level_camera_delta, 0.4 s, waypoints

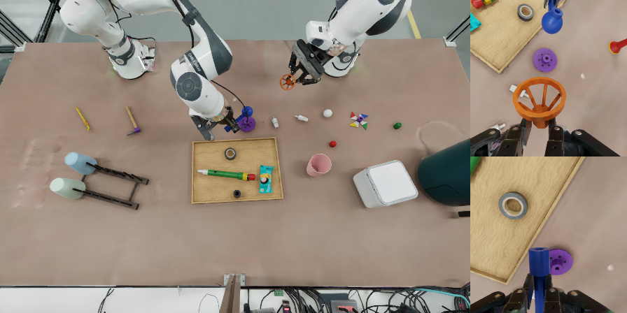R -18 775 424, 30 93 22, -57 -1 82, 14. L 198 674 546, -40 92 2, -62 -29 73, 21. Camera 933, -2 94 34, 100 2 0

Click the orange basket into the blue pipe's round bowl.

R523505500504507499486 L414474486489516509479
